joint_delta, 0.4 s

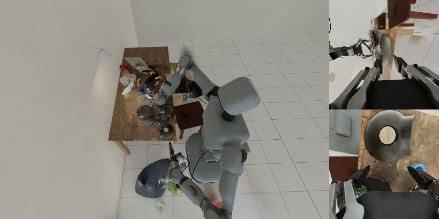R joints -132 -33 74 104 31 -20 -53, 384 -237 62, -6 17 -98, 98 19 -3, 100. L joints 22 -31 54 -101 53 -29 -13, 339 -3 50, 13 -93 -35, -7 35 -94, 29. Camera 398 384 1274, -2 -53 -85, -100 5 -1

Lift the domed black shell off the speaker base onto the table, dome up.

R528510504512502494473499 L489533495467484487508501
